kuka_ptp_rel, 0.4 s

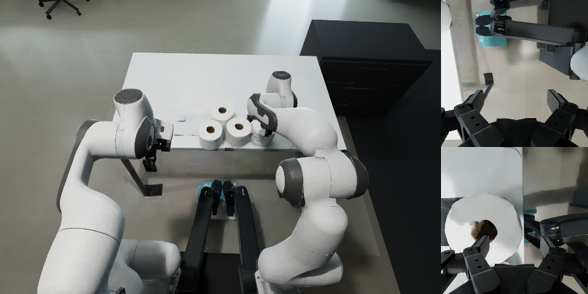R joints 1 16 3 -107 -1 122 50, 615 -209 149, -1 -1 -100, -100 0 1, 69. L joints 0 -43 0 -143 -1 101 44, 330 243 313, 1 -1 -100, -100 0 -1, 85. Camera -109 13 1096, 54 0 -84, 3 -100 2

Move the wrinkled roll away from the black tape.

R: PTP_REL {A1 0.00, A2 1.99, A3 -0.03, A4 -1.12, A5 -0.17, A6 3.10, A7 0.11}
R: GRIP(69.1)
